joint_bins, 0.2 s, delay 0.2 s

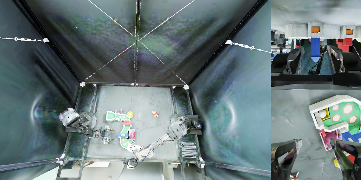R joints 31 32 -23 -16 87 -38, -197 -26 113, 30 7 -95, 29 95 16, 50. L joints -49 6 68 -57 -62 14, -118 161 74, 3 -94 -34, 100 3 0, 55. Camera -234 9 1226, 45 -1 -90, 2 -100 2

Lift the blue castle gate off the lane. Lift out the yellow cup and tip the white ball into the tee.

127 136 113 130 138 110 197 127 128 128 127 128 128 215
